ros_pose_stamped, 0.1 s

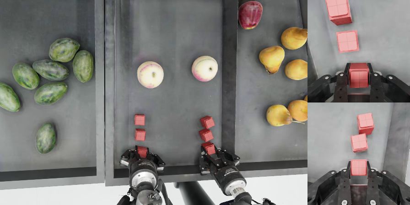R 258 -77 18, 39 14 -91, 34 -94 0, 35. L 232 159 18, 19 -3 -98, -10 -99 2, 35. Camera 436 250 667, -6 -17 -98, 13 -98 16
right_pose: {position: {x: 0.2580, y: -0.0770, z: 0.0183}, orientation: {x: -0.962, y: -0.169, z: -0.211, w: 0.035}}
right_gripper: {position: 0.0347}
left_pose: {position: {x: 0.2324, y: 0.1590, z: 0.0177}, orientation: {x: 0.994, y: -0.049, z: 0.094, w: 0.012}}
left_gripper: {position: 0.0351}

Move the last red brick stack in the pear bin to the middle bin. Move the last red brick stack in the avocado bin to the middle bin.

right_pose: {position: {x: 0.2608, y: -0.0739, z: 0.0202}, orientation: {x: -0.961, y: -0.171, z: -0.211, w: 0.040}}
right_gripper: {position: 0.0490}
left_pose: {position: {x: 0.2354, y: 0.1615, z: 0.0188}, orientation: {x: 0.994, y: -0.053, z: 0.095, w: 0.008}}
left_gripper: {position: 0.0492}
